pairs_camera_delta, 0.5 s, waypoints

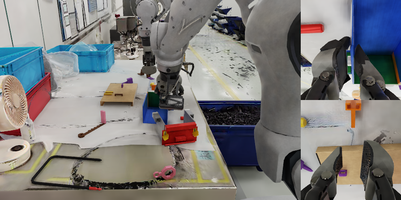R 0 -116 1084, 5 93 38, -12 38 -92, 23. L 60 18 873, 3 78 62, -99 -4 11, 3. Camera 400, 0 -93 -38

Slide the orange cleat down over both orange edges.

R: position x=+1 y=+53 z=+20 rotation rx=-0.2 ry=-0.7 rz=-0.5 grip=-1 | L: position x=+0 y=+0 z=+0 rotation rx=+0.0 ry=-0.1 rz=+0.0 grip=-3
